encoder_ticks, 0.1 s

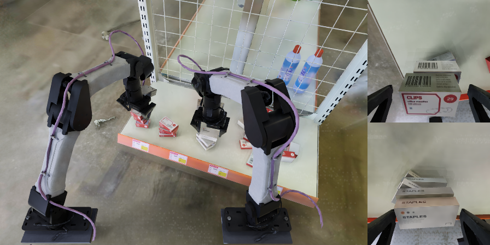R joints 24 109 80 -66 0 42, 298 -178 76, -9 -4 -100, -30 -95 6, 76. L joints -28 135 118 -75 0 4, 397 102 64, -4 2 -100, -53 -85 1, 88. Camera -196 -80 789, 60 0 -80, 0 -100 0
2322,3287,2956,1294,2046,2522,76,1733,3584,3390,1191,2050,2096,88

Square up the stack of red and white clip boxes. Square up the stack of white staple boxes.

2315,3286,2937,1341,2043,2515,90,1728,3583,3337,1266,2052,2103,74
